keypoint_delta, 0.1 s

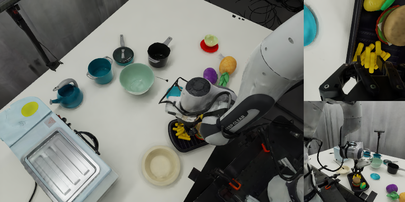R 138 852 303, 0 100 0, 49 0 -87, 41. Camera 890, 0 89 45, 100 0 0

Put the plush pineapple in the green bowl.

R500500500497500505503500494
